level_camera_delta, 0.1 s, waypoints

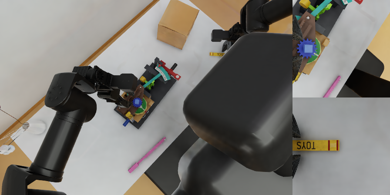R 419 1037 451, 0 100 0, 6 0 100, 30. L -60 790 155, 45 89 -9, -16 -2 -99, 27. Camera 1049, 0 98 20, 100 0 0

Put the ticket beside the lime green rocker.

R500498500500500500499 L500499500501499500499
